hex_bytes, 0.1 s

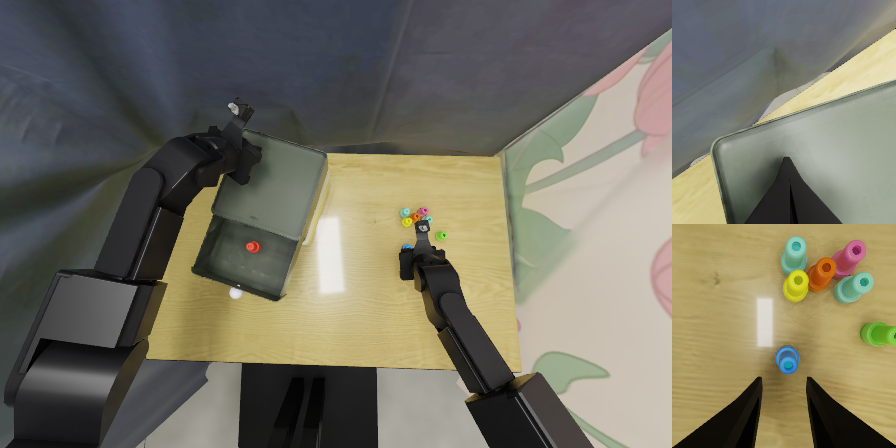R 188 688 18, -2 94 34, 100 -1 9, 35. L -173 526 229, 35 81 47, 80 1 -60, 0. Base. Camera 752, -1 99 14, 100 1 0

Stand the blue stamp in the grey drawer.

8157F97FD800800800A25800800800800800800FFF800800800
